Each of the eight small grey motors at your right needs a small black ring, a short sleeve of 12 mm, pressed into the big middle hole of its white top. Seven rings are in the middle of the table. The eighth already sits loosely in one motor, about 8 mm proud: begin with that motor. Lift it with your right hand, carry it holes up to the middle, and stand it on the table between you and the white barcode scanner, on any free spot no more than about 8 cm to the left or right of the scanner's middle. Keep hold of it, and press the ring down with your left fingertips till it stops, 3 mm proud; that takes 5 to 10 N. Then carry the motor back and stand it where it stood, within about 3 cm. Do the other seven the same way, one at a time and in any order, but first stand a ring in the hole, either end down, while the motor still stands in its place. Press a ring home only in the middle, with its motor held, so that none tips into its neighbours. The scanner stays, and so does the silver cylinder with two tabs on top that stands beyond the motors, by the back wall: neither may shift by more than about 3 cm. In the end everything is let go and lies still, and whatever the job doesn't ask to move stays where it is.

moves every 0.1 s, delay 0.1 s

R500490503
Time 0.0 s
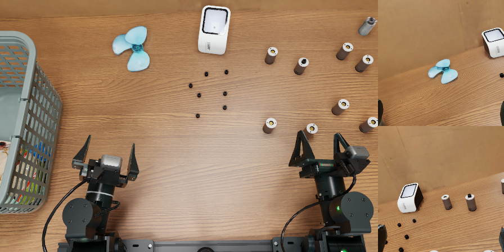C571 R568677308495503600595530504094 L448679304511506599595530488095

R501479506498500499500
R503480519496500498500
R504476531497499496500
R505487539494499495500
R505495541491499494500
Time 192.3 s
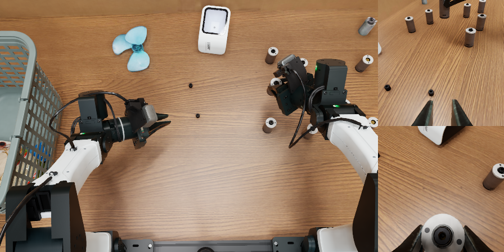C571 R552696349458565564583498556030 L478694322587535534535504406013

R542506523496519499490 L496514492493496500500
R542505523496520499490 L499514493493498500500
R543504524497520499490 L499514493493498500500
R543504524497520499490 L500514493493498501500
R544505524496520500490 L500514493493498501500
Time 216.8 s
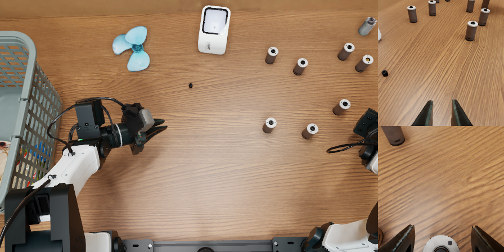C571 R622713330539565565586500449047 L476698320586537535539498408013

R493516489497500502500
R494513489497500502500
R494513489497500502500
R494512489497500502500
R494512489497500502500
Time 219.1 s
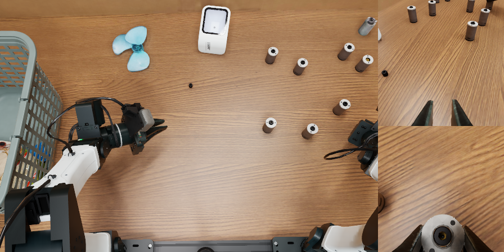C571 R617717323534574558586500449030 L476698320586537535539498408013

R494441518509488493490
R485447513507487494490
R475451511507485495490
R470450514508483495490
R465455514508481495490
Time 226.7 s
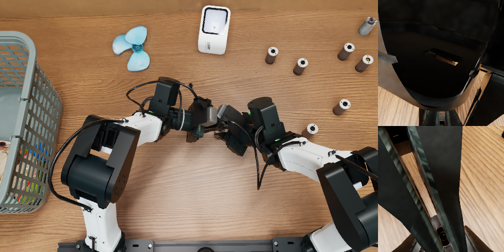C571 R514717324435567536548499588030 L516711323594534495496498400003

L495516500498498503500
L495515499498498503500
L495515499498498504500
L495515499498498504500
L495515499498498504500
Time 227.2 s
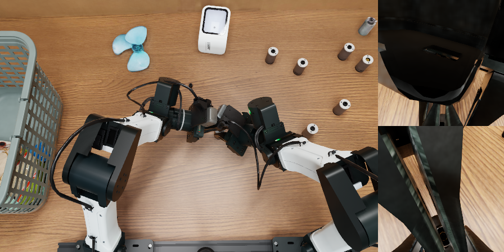C571 R514717324435567536548499588030 L516711323594534495495499400003

L495515499498498504500
L496515499498498504500
L497512498499498503500
L497510499499498503500
L497510499499498503500
L497510499498498503500
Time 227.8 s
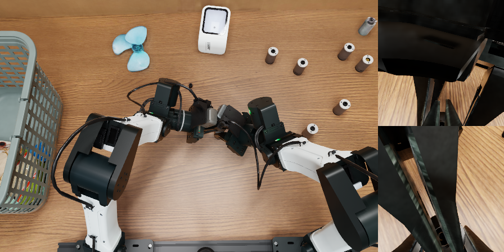C571 R514717324435567536548499588030 L516712323594534495495498400003

L497510499498498503500
L500497499498498503507
L502487499498498503507
L503482501499498503500
R501497501 L497477503501498502506
R502495501 L493473505502499500506
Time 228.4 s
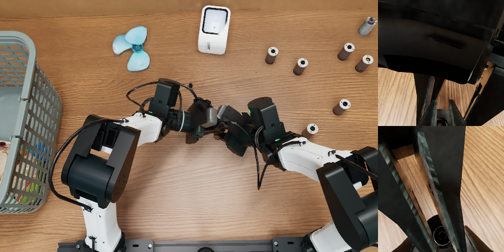C571 R513717323434567535546500589030 L515712322593537496497495400009

R501493503 L491470505504500498500
R502492504502503500490 L494466504506503495500
R502491505502503500490 L497463504507503493500
R503490505502503499490 L498461505509504492500
R502489506502504500490 L499460505509504492500
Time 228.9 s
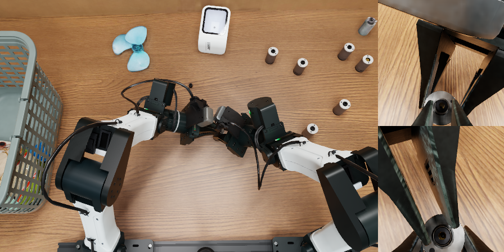C571 R513717322433567533545501590030 L510713321590543496500489401013

R502488506503503500490 L498458506509504492500
R502487507503503500490 L499456508510503491500
R502487507503503500490 L501456512512503491500
R501487507504503500490 L504455512512503490500
R500487508504503501490 L506456512512503490500
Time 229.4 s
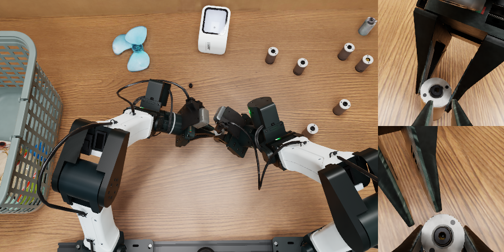C571 R513717322434568532545502589030 L508713320590544494500486401013

R501488508504503501490 L506455512512503490500
R500489507504503501490 L506456512512503490500
R499489506504502501490 L506455512512503490500
R498490504503500502490 L506460511510503491500
R497491502502499502490 L504472506507502493500
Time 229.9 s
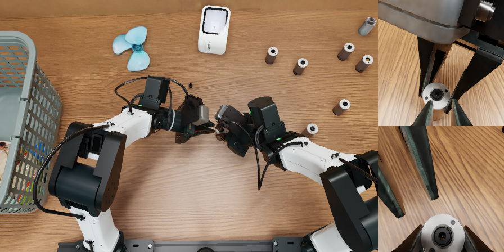C571 R515716323437569535549499587030 L508707322591541496499492400013

R496493501501499502490 L502487501503502496500
R496495501 L501497499
R497496501
R497497501
R497497500
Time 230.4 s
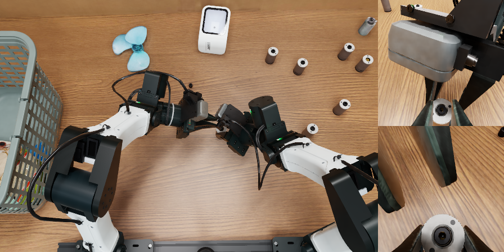C571 R515715323437569536549499587030 L509702323593536496496497400013

R498497501
R498497501
R498498501
R499498502
R499498502 L500502500
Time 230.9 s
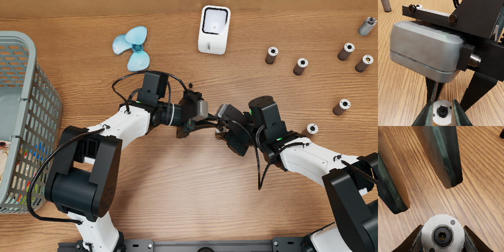C571 R514715323436568535548500588030 L509701323593536495496497400013

R499498502
R499498502
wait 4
R502488500500502500490 L487499501
R503476500500504500490 L474496501
R510465502502509500490 L465492503503495500500
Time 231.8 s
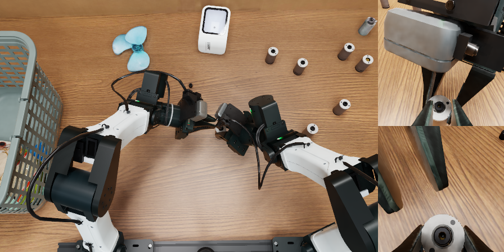C571 R514713323436568535549501587030 L507702322592538494497492400013

R516461505503512500490 L464488503507492498500
R527469505501515499490 L465487496506488498500
R534476506500517499490 L464492490503485498500
R542483508500519499490 L470497488499485499500
R544487507500519498490 L475501489495486499500
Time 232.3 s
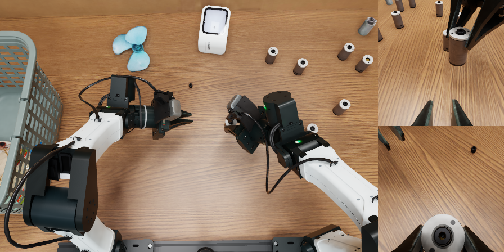C571 R521697323440566545560500580030 L492698325592537512512502401013

R546494504498519498490 L481503490494488499500
R547501501497519498490 L482505491494489500500
R549506500497520498490 L483505491494490500500
R549511497496520498490 L484504491496490500500
R550516495494520498490 L484504492497490500500
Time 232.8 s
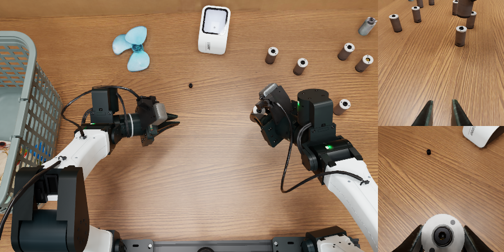C571 R538689326452563561578498563030 L484697323590536525527501404013

R549518495494520498490 L484504491496491500500
R549519495494520498490 L483505492495491499500
R549519494494520498490 L483505492496492499500
R549520493494521498490 L489506492496494500500
R548520493494521499490 L495505492497497500500
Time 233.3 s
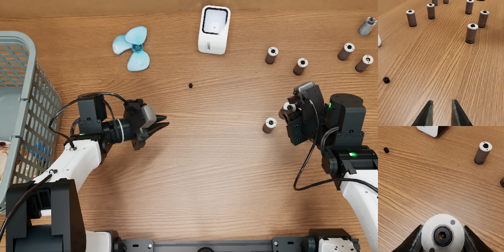C571 R557688327469563571591498541030 L477696322587536534537501407013

R548520493493521499490 L499506492497498500500
R549520494493521499490 L499507492497498499500
R548519493494521499490 L499507492497499499500
R548518494494521499490 L499506492497499499500
R548519494495521500490 L500503494
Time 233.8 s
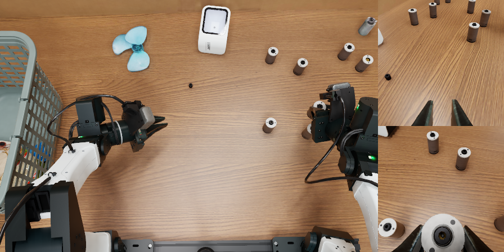C571 R575688327488564576599499516030 L476697322586537535538500407013

R549518496495521500490 L500502496
R549520496494521500490
R548521496494521500490
R549519498496521500490
R549517499496520500490
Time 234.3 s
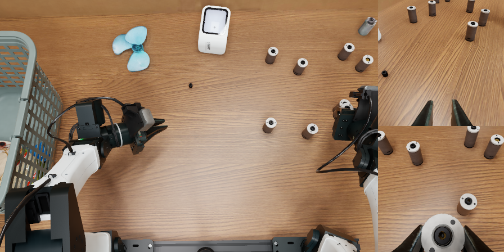C571 R593691327506565576600500491030 L476698320586537535539498408013

R549520498496520500490
R549520499497519500490
R547524499497519499490
R544529498496519500490
R536533497496517500490
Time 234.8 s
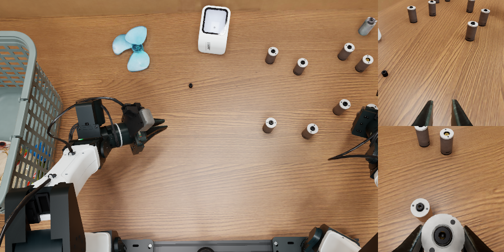C571 R610696328523565573595501469030 L476698320586537535539498408013

R530536495496516500490
R521534494496513500490
R514537489494512502490
R509539486493510502490
R506541484493510502490
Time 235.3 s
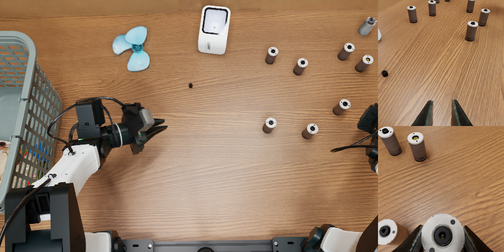C571 R618701332533562571590501457030 L476698320586537535539498408013

R503542484492508502490
R501540483492506502490
R501536484492505502490
R500531484493504502490
R500530485493504502490
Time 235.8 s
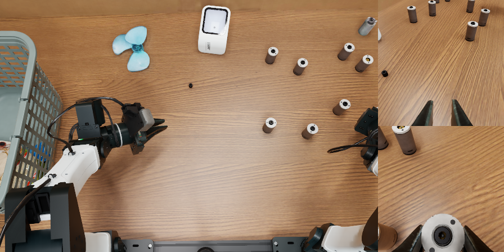C571 R620708331536563569588501452030 L476698320586537535539498408013

R499531485493503502490
R499533485493503502490
R498533484492503502490
R498530484492503502490
R498526484493503501490
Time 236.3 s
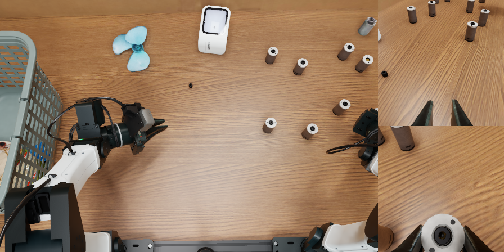C571 R620711332536563569588502452030 L476698320586537535538498408013

R498524485493503501490
R498524484493503501490
R499524484493503501490
R499524484493503502490
R499520487494503501490
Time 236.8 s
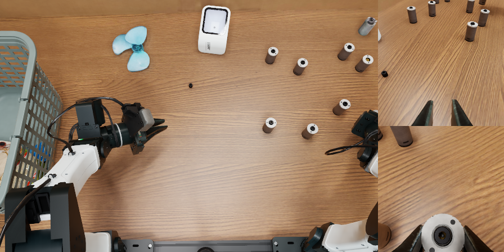C571 R620712331537563568587501452030 L476698320586537535538498408013

R500510493497502500490
R501504496
hold
hold
hold
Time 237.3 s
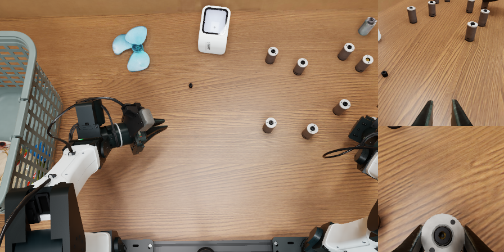C571 R620717328538567564586499449030 L476698320586537535538498408013

hold
R499500500500500501525
R499500500500500501525
R500500500500500500515
hold
hold
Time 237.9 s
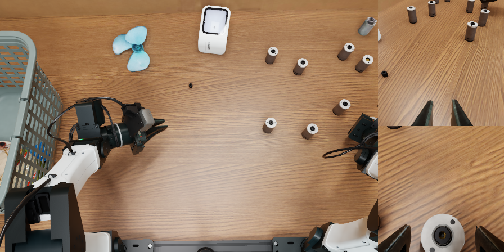C571 R620717328538567564586500449053 L476698320586537535538498408013

hold
R499485500
R499470500
R500449504502498499500
R503431513507496496500
R493434519508494495500
R482446520507491496500
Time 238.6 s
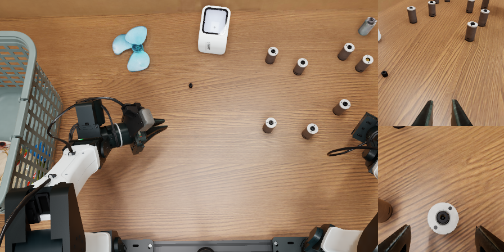C571 R618708325536571560586500449053 L476698320586537535538498408013

R470461520505490497500
R464469520504489498500
R461474521505489498500
R463476520505491498500
R463480519504492498500
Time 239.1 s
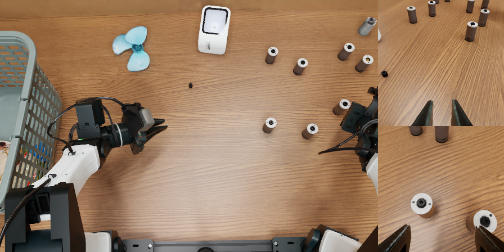C571 R606700329528570566592500461053 L476698320586537535538498408013

R463483518504492498500
R463484518505492498474
R463485518505491499474
R462488518505491499488
R462491518504491499500
